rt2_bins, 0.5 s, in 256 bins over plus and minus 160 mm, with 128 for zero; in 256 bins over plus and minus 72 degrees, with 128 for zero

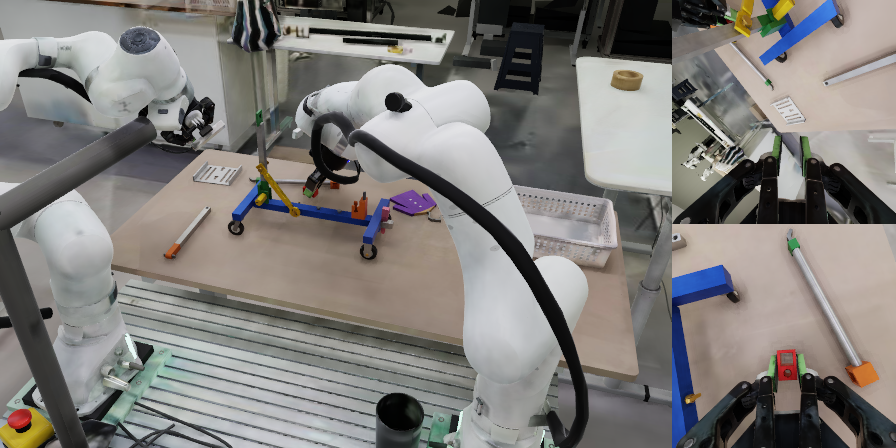R 546 124 39, 9 49 -86, 98 -18 0, 23. L 390 340 228, 56 6 -83, -71 55 -44, 21. Camera -731 -326 829, 80 24 -55, 29 -96 0

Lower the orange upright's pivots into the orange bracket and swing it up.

0 129 130 118 128 128 128 254 128 128 128 128 128 128 192
